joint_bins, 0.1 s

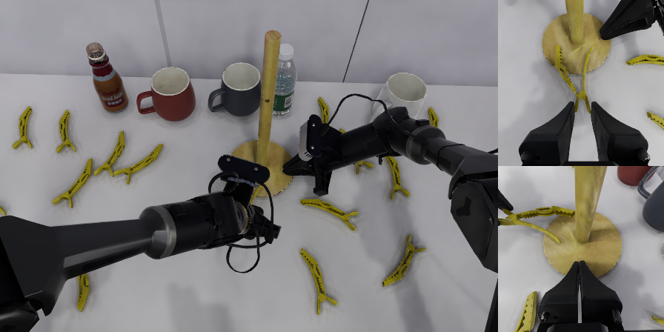R joints 8 124 -82 59 53 -118, 416 -82 23, 7 72 -69, 100 -7 3, 0. L joints -54 107 -65 32 33 -60, 302 8 42, 44 -15 -89, -32 -95 0, 23. Camera 1 4 695, 53 0 -85, 2 -100 2

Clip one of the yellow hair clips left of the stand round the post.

128 128 128 128 128 127 0 128 128 128 128 128 129 0
